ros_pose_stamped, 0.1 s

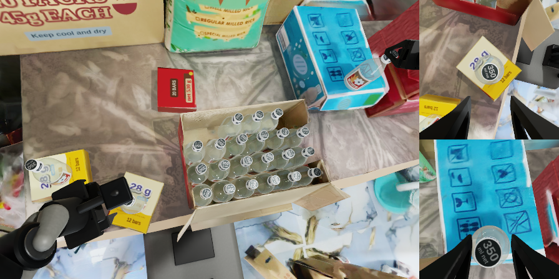R 582 -548 336, 65 -6 -76, -9 -100 0, 39. L 302 227 276, 11 -41 -91, -97 -26 0, 40. Camera 275 113 822, 24 -21 -95, -17 -97 17
right_pose: {position: {x: 0.5816, y: -0.5482, z: 0.3361}, orientation: {x: 0.936, y: -0.043, z: 0.348, w: 0.014}}
right_gripper: {position: 0.0394}
left_pose: {position: {x: 0.3022, y: 0.2268, z: 0.2757}, orientation: {x: 0.775, y: -0.595, z: 0.170, w: 0.133}}
left_gripper: {position: 0.0399}

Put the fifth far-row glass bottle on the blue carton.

right_pose: {position: {x: 0.5758, y: -0.5482, z: 0.3407}, orientation: {x: 0.940, y: -0.047, z: 0.339, w: 0.014}}
right_gripper: {position: 0.0411}
left_pose: {position: {x: 0.3023, y: 0.2270, z: 0.2755}, orientation: {x: 0.775, y: -0.595, z: 0.169, w: 0.132}}
left_gripper: {position: 0.0411}
